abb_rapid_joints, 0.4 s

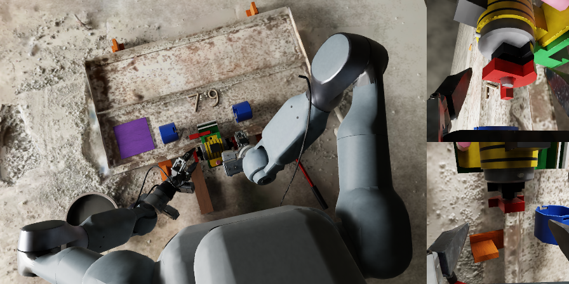R joints 26 77 -120 119 88 -33 46, 293 -87 170, 35 3 -94, 93 7 35, 85. L joints 37 -41 79 -82 23 2 -49, 300 75 123, 63 -72 -29, -45 -4 -89, 75. Camera 140 43 1331, 16 -3 -99, -21 -98 0
T_ROB_R: MoveAbsJ [25.7,77.5,-120.3,119.2,87.5,-33.3,45.9], vmax, fine, tool0;
T_ROB_R: g_MoveTo 84.8;
T_ROB_L: MoveAbsJ [36.7,-40.7,78.9,-82.0,23.1,1.6,-49.4], vmax, fine, tool0;
T_ROB_L: g_MoveTo 75.3;

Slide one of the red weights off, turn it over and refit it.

T_ROB_R: g_MoveTo 85.3;
T_ROB_L: g_MoveTo 22.9;
